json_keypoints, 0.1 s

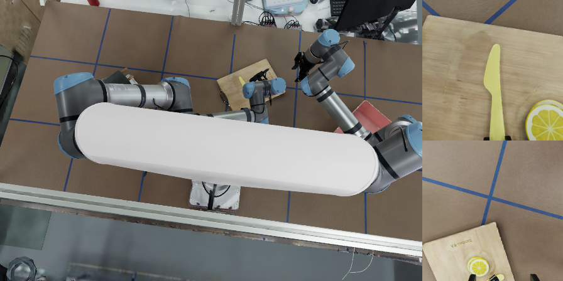R 553 -332 243, -5 16 -99, -97 -26 1, 66. L 515 -160 34, 24 23 -94, 69 -72 0, 21. Camera -185 29 1581, 25 2 -97, 12 -99 1
{"right": {"points": [559.3, -351.2, 361.1, 595.0, -320.9, 242.5, 511.9, -342.9, 243.1]}, "left": {"points": [485.7, -188.0, 147.0, 528.8, -174.7, 34.0, 500.5, -145.1, 34.1]}}

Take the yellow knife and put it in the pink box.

{"right": {"points": [559.3, -351.3, 361.0, 595.1, -321.0, 242.4, 511.8, -343.0, 243.0]}, "left": {"points": [487.8, -187.1, 149.0, 523.5, -166.1, 36.0, 509.5, -151.6, 36.1]}}
